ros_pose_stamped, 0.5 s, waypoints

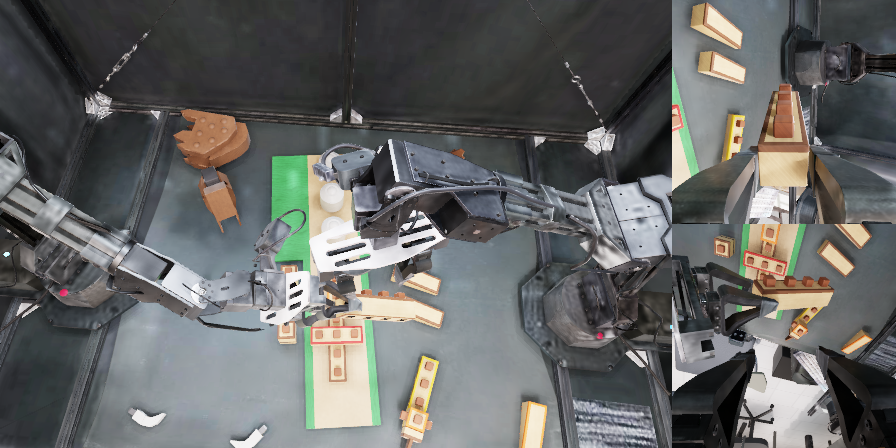R -75 -60 321, -10 -2 -99, 36 -93 -2, 53. L -76 -29 212, 16 -85 -50, 0 -51 86, 31. Camera -260 -17 867, 44 2 -90, 8 -100 1
right_pose: {position: {x: -0.0749, y: -0.0604, z: 0.3214}, orientation: {x: -0.982, y: -0.183, z: 0.051, w: 0.001}}
right_gripper: {position: 0.0534}
left_pose: {position: {x: -0.0761, y: -0.0289, z: 0.2117}, orientation: {x: 0.865, y: 0.039, z: 0.070, w: 0.495}}
left_gripper: {position: 0.0308}

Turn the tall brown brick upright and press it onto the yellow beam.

right_pose: {position: {x: -0.0291, y: -0.0548, z: 0.3265}, orientation: {x: -0.987, y: -0.011, z: 0.162, w: 0.017}}
right_gripper: {position: 0.0539}
left_pose: {position: {x: -0.0692, y: -0.0302, z: 0.2362}, orientation: {x: 0.854, y: -0.018, z: 0.254, w: 0.455}}
left_gripper: {position: 0.0000}
